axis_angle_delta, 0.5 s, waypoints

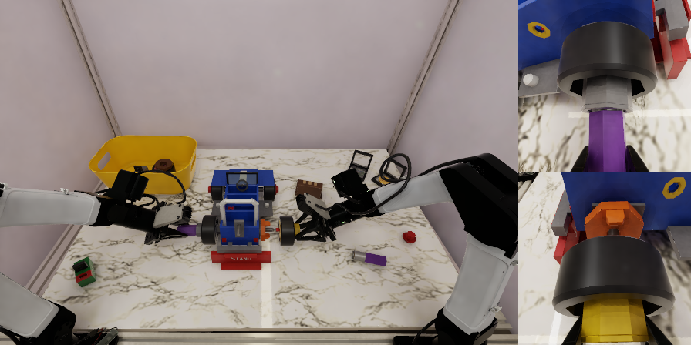R 279 -116 58, -8 87 -49, 99 3 -10, 39. L 278 206 59, 23 -70 -67, -96 -4 -29, 28. Camera -161 -1 647, 76 0 -65, 0 -100 1

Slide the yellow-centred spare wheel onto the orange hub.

right position: 0.4 1.2 0.1; rotation: -0.24 -0.59 -0.77 0.8; gripper: 0.0
left position: 0.0 0.0 0.0; rotation: -0.92 -0.34 0.20 0.1; gripper: 0.0
